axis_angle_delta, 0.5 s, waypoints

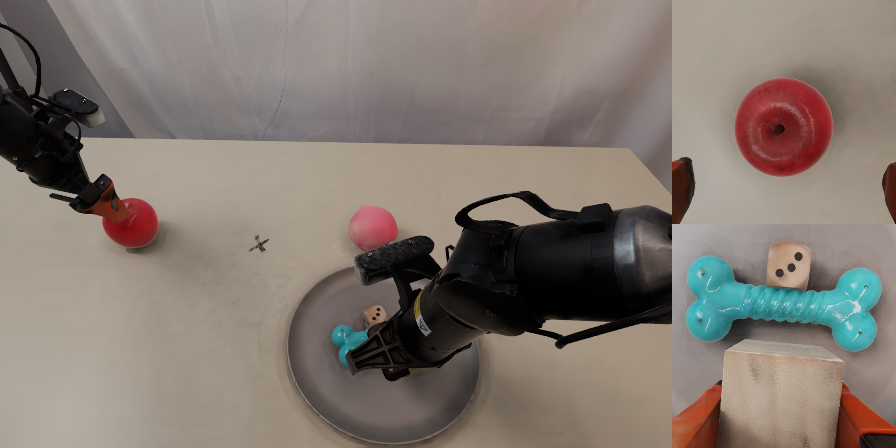R 200 -98 75, 25 9 -96, 39 -92 1, 49. L 409 334 119, 27 -21 -94, -61 -79 0, 99. Camera -16 -11 499, 70 -1 -71, 1 -100 2

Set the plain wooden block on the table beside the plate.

right position: 0.2 0.5 0.7; rotation: 0.91 -0.18 0.37 1.1; gripper: 0.5
left position: 0.1 -0.1 0.0; rotation: -0.40 -0.84 -0.37 0.4; gripper: 10.0
